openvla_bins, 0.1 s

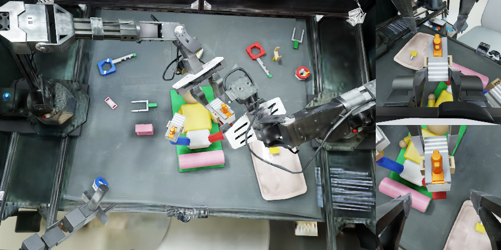R 121 -13 703, -30 -14 94, 83 -53 18, 69. L 78 -54 757, 47 79 40, -81 57 -15, 31. Camera 909, 1 -28 -96

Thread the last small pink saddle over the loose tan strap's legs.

128 128 128 128 128 128 255 128 128 129 128 128 128 0
